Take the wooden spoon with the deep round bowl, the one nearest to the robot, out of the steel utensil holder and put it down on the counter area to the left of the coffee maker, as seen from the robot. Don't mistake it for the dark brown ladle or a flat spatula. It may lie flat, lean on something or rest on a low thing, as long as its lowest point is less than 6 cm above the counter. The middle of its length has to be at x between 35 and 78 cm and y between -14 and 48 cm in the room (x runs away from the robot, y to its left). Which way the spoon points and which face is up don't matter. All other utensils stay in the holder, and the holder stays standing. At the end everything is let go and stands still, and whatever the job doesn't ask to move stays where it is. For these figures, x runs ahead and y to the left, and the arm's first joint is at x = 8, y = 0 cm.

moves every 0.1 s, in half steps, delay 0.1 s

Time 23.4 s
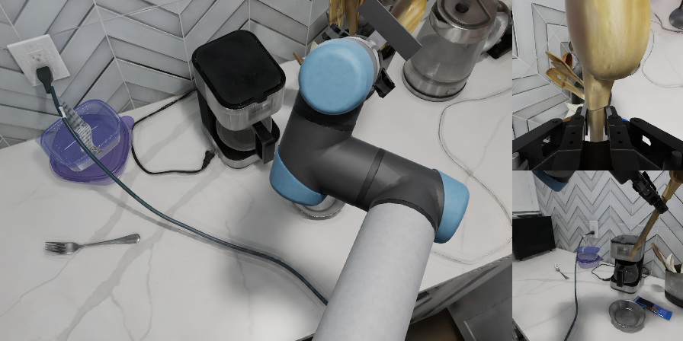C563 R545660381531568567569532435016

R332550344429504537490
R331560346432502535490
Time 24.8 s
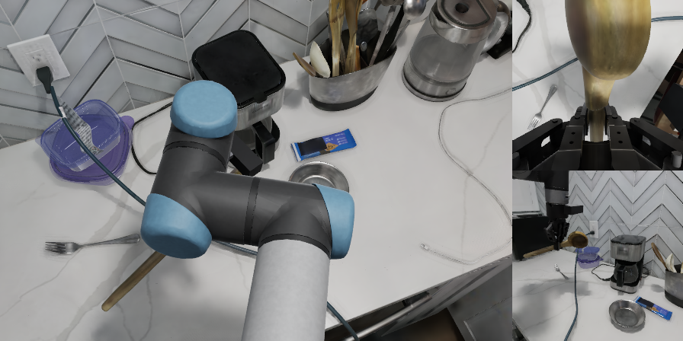C563 R474698323485598491567504425016

R357644391465488527490
R371650402469490523490
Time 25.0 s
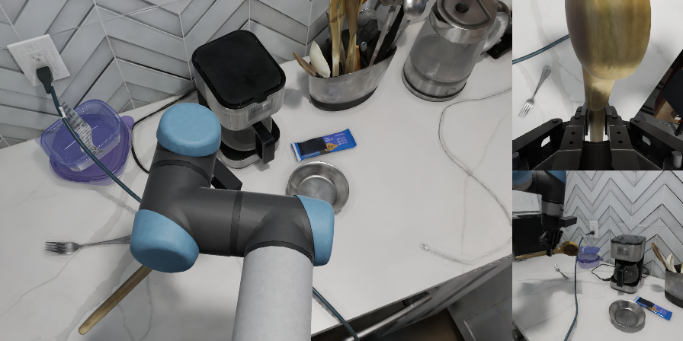C563 R465706317479596484568502427016

R383656411473490521490
R406660427480494514490
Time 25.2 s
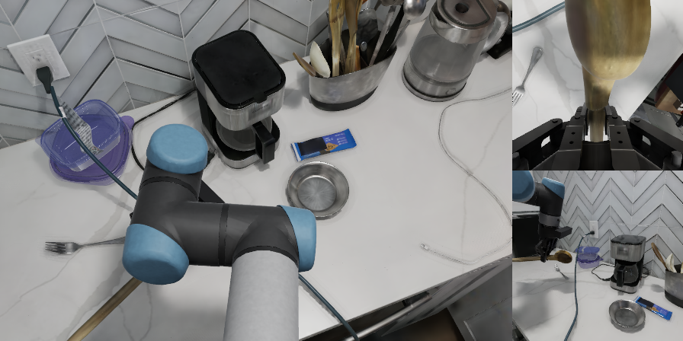C563 R457714311475594477570501429016

R428662440485496511490
R449652456491498505490
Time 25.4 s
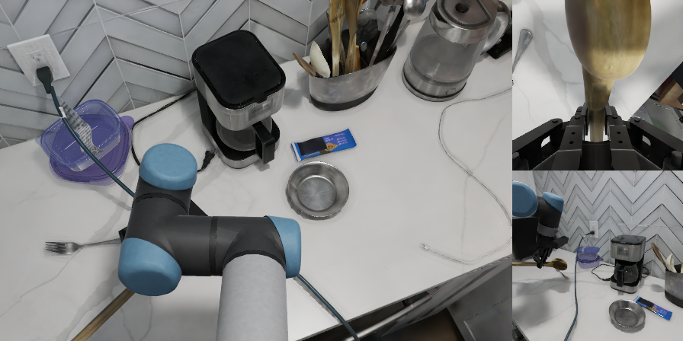C563 R451724307472592473571501430016

R462640467495498503490
R476620475
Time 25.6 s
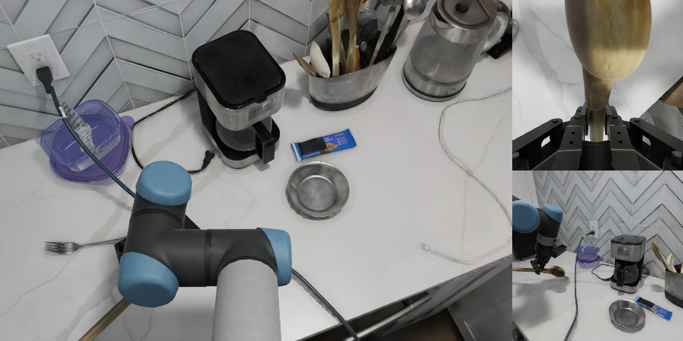C563 R447733304471591471571501430016

R484604481
R492586486
